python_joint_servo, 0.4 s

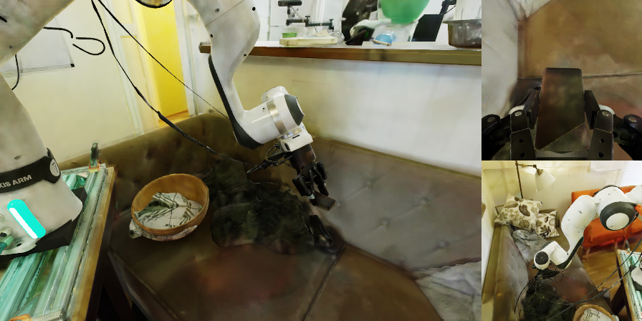R joints 10 56 -9 -97 -60 153 121, 675 -46 241, 25 -50 -83, -88 -48 2, 52. Camera 272 -497 687, 28 83 -49, 94 -34 -3
arm.servo_j([0.173, 0.979, -0.163, -1.685, -1.049, 2.665, 2.119])
arm.gripper.move(0.052)

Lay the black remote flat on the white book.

arm.servo_j([0.166, 0.626, -0.028, -1.913, -0.982, 2.590, 1.733])
arm.gripper.move(0.012)
